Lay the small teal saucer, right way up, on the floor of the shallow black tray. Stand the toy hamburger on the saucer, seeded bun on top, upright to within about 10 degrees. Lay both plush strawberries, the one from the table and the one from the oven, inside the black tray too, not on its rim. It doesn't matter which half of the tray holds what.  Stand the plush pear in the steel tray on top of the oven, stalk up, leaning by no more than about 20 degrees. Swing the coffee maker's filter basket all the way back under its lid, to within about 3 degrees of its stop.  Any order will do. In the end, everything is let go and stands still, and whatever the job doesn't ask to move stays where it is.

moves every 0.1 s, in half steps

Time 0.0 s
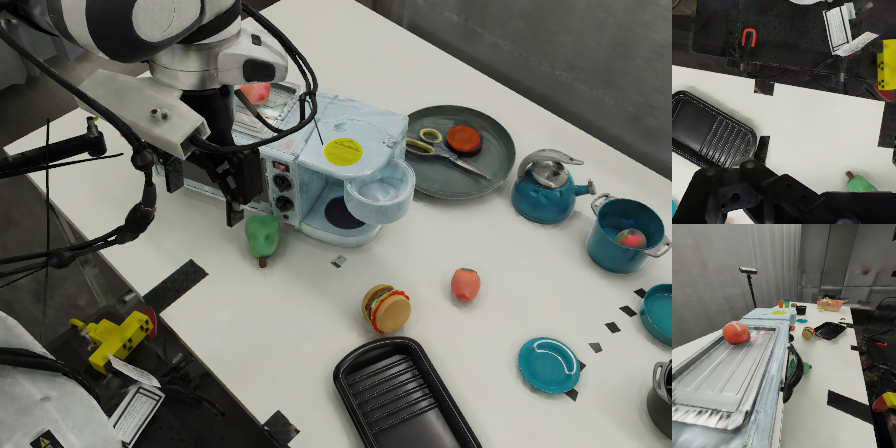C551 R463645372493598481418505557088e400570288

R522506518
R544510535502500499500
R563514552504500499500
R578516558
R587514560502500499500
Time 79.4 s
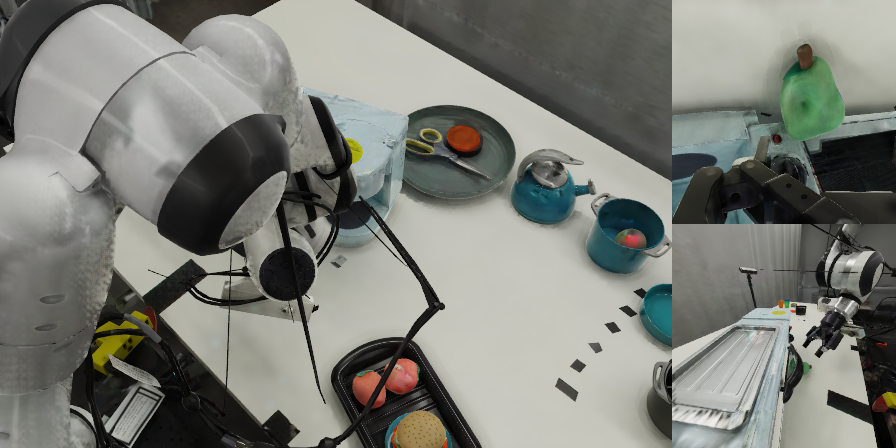C551 R468723426480567571404471501088e467578338

R497530518
R493546527
R493556533e530544552
R495546524e516534547
R495544524503496497500
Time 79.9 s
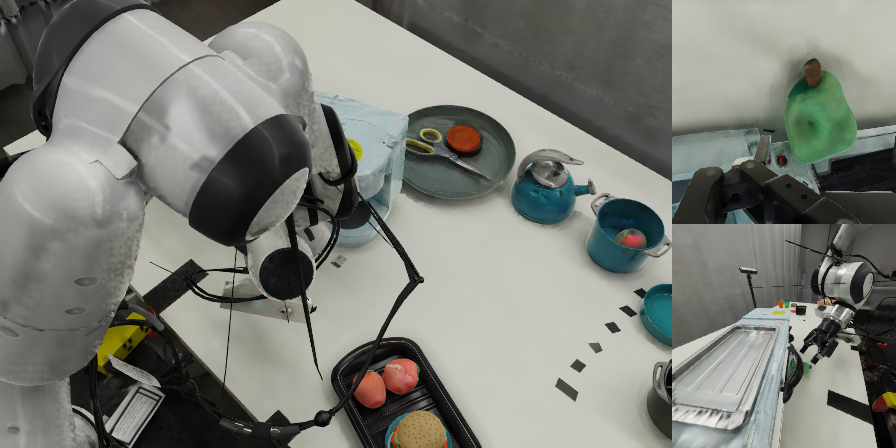C551 R468730430480568570405470502088e470583343

R495534526505496496500
R497530526505496496500
R499522519505496496500e495514533
R501520516506496498500e489512534
R498518515506496498500
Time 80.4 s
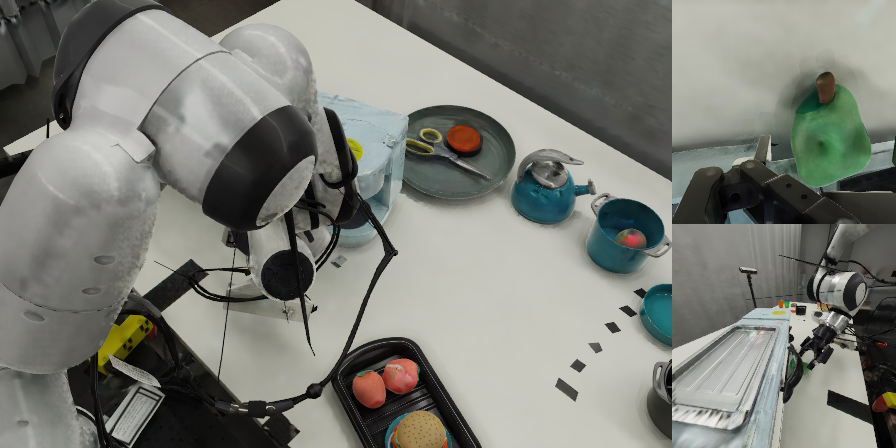C551 R467736433480568570404472501088e471586349

R494514516
R494514516
R496516516e487510527
R496518514e484510530
R495512510
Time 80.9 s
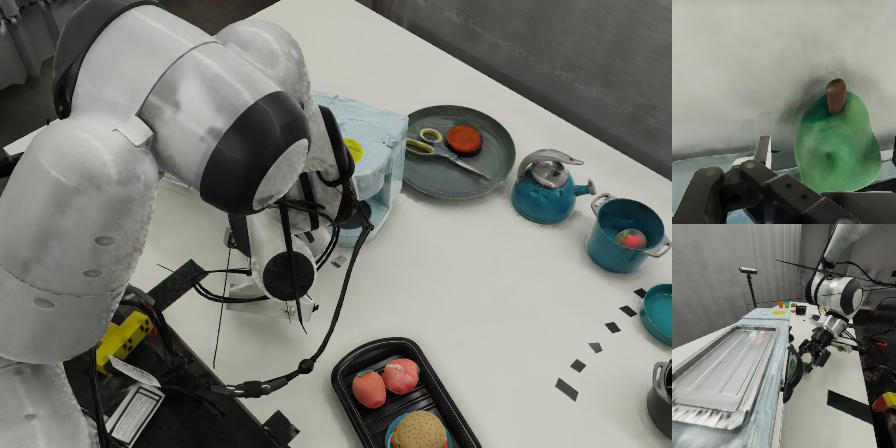C551 R467738435480568570404472500088e469588353

R492506509
R495500506
hold
hold
hold
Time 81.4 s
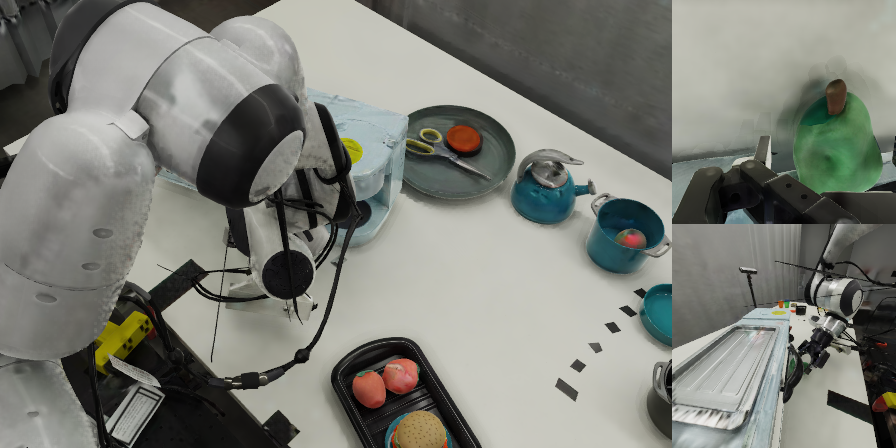C551 R467739436480568571404472499088e468588355

hold
R496500499
R495500497
R495500497
R497500497
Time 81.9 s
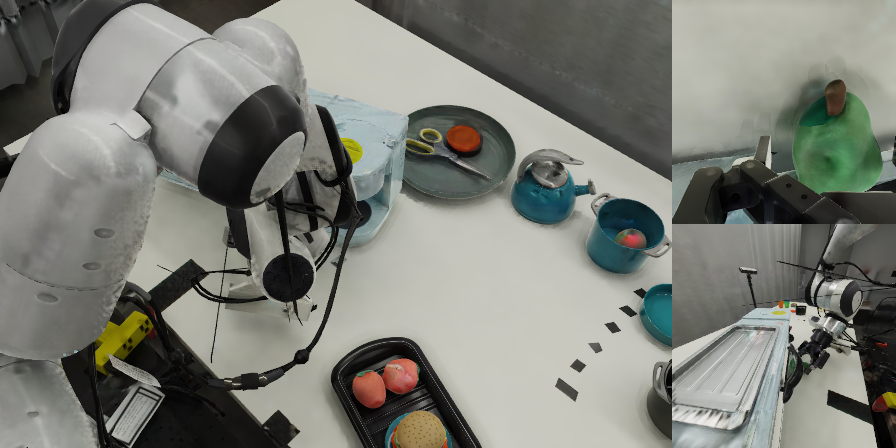C551 R467739436480567571404471499088e468588355

hold
hold
hold
hold
R502498499499500498460
R502498499499500498460
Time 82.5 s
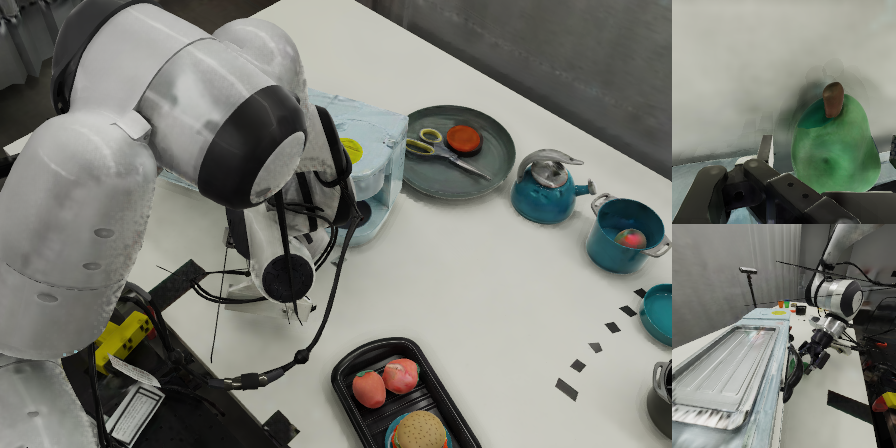C551 R466739436479567571404471499080e468588355

R502498499499500498460
R502498499499500498460
R500498500499500498460
R500498500499500498460
R500498500499500498460
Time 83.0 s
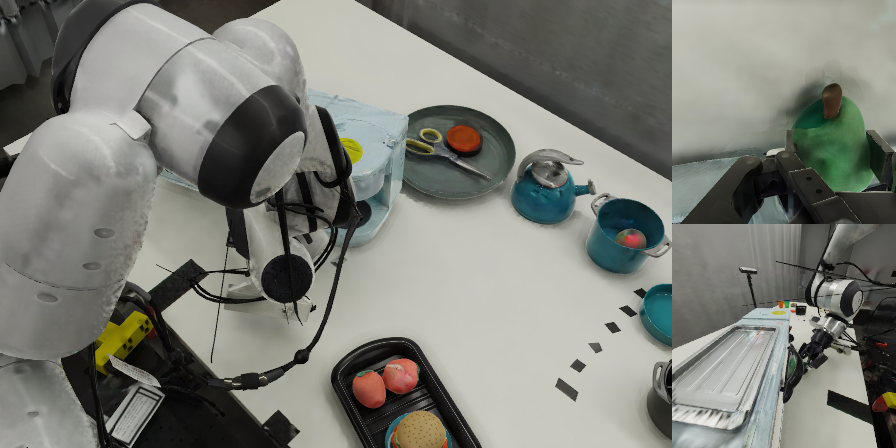C551 R466739436480567572404472500053e468588355

R500498500500500500460
R500498500500500500460
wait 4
R490496488
R479494477
R469478467
R465464465e447454484
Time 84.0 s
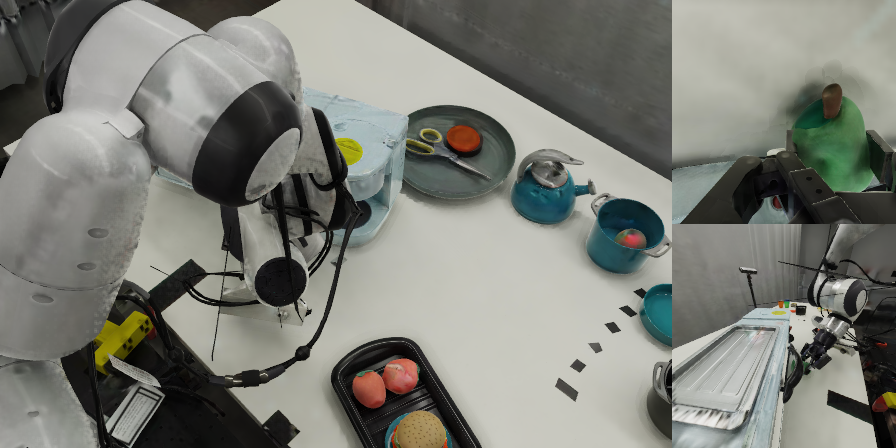C551 R464739433480568571404472500053e466586354

R469430465497502505490e425432466
R476402468495506510490
R492384467487514520490
R505378461481518528490
R516382454474522533490
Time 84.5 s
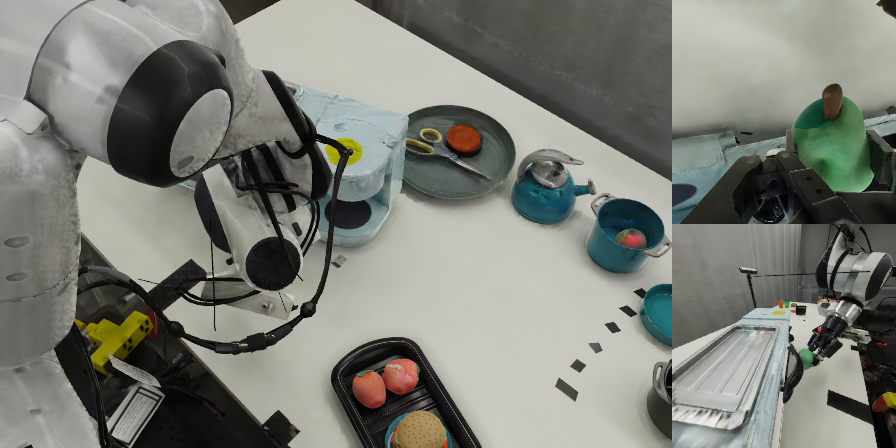C551 R462723428477569568408462508053e453575346

R521388450471526536490
R523394450469528536490
R522400448469528536490
R518400449470528538490
R514400450470528540490
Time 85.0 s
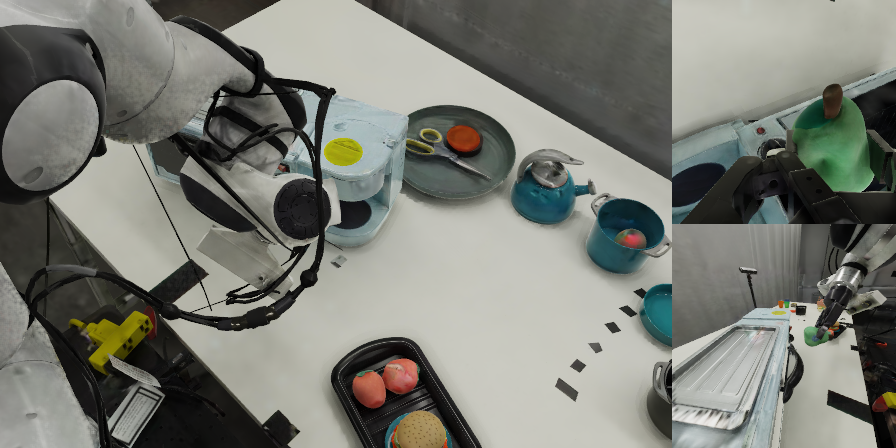C551 R467704422471575559422446531053e436565332

R517404451470528540490
R517406453470530540490
R514414463468528539490
R512422471468528539490
R509432487468528539490
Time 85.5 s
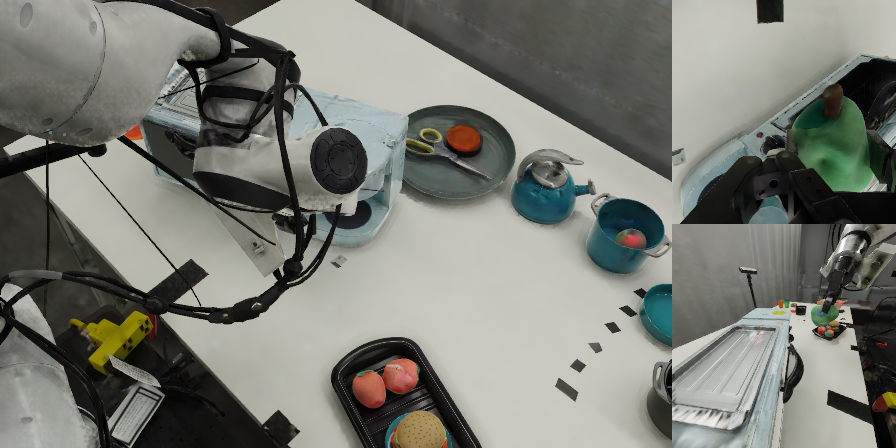C551 R469687416463577552444436553053e424562322

R509440502468528539490
R506452519468526539490
R503460530468526539490
R499472546468524541490
R497484559468524541490
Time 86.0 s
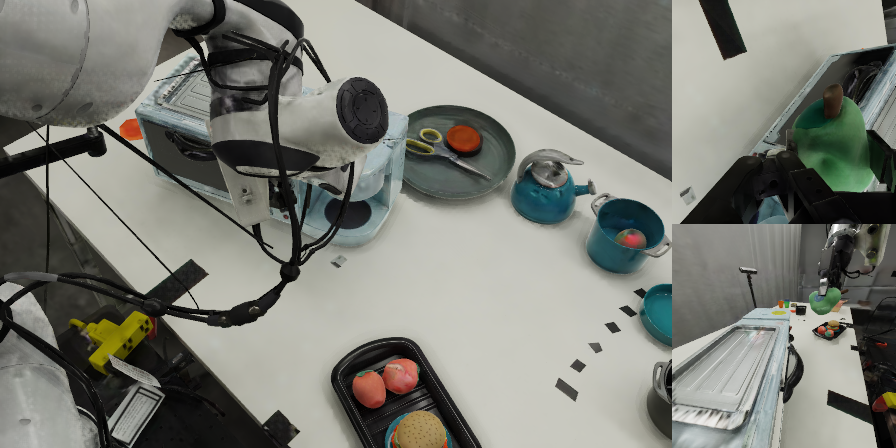C551 R467677420454575547470437572052e423562322

R493498575468524541490
R488508587468524541490
R486512594468522541490
R483512599469522543490
R484512601469522543490
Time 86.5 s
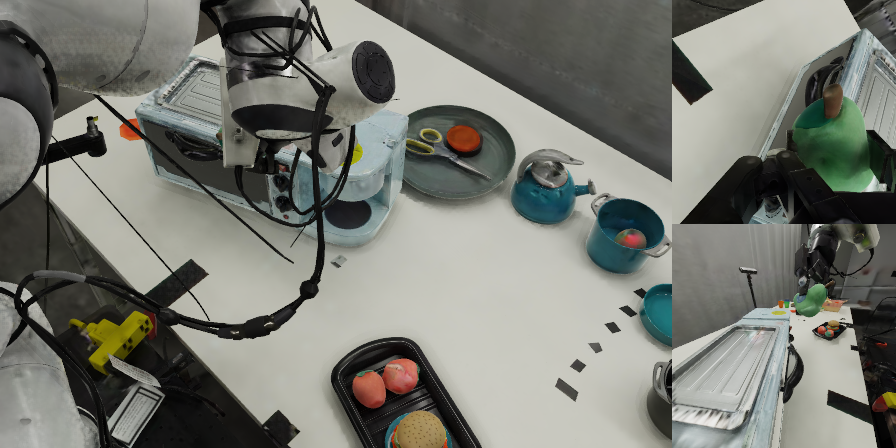C551 R462675435445571544497446584052e434564329

R484512603469522543490
R484512603469522543490
R484512603469522543490
R484512603468522541490
R484512603468522541490
